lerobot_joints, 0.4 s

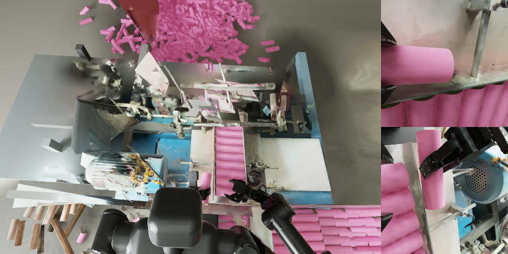R joints 72 -61 -35 -143 -20 21 41, 235 -241 403, 24 61 -75, 95 -30 6, 64. L joints 20 1 -40 -123 66 50 66, 230 -119 332, 37 -40 -84, -4 -91 41, 49. Camera 80 -42 1576, 39 2 -92, 7 -100 1
{"right_j1.pos": 71.5, "right_j2.pos": -60.9, "right_j3.pos": -35.0, "right_j4.pos": -142.6, "right_j5.pos": -19.5, "right_j6.pos": 21.0, "right_j7.pos": 40.7, "right_grip.pos": 59, "left_j1.pos": 19.6, "left_j2.pos": 1.1, "left_j3.pos": -39.7, "left_j4.pos": -122.9, "left_j5.pos": 66.2, "left_j6.pos": 50.2, "left_j7.pos": 66.4, "left_grip.pos": 46}

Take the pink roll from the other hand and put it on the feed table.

{"right_j1.pos": 76.1, "right_j2.pos": -66.5, "right_j3.pos": -30.4, "right_j4.pos": -139.3, "right_j5.pos": -2.6, "right_j6.pos": 7.0, "right_j7.pos": 39.3, "right_grip.pos": 59, "left_j1.pos": 15.7, "left_j2.pos": 5.4, "left_j3.pos": -43.9, "left_j4.pos": -120.3, "left_j5.pos": 70.6, "left_j6.pos": 44.0, "left_j7.pos": 68.3, "left_grip.pos": 34}
